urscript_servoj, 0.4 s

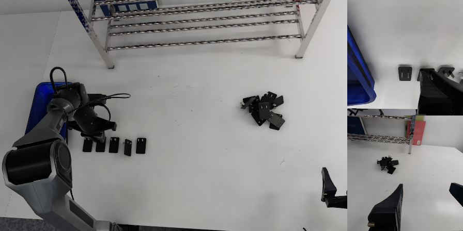R joints 2 1 1 1 24 -5, 171 -288 119, 92 6 -39, 9 -99 6, 100. L joints 14 108 -65 4 62 12, 288 377 25, -20 2 -98, -2 -100 -2, 14. Camera 22 20 823, 39 14 -91, 4 -99 -14
servoj([0.0378, 0.0253, 0.0123, 0.0090, 0.4274, -0.0874]) # right
rq_move(0) # right
servoj([0.2362, 1.8845, -1.1408, 0.0622, 1.0882, 0.2091]) # left
rq_move(218) # left

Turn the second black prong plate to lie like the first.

servoj([0.2349, 1.8879, -1.1446, 0.0618, 1.0928, 0.2074]) # left
rq_move(183) # left
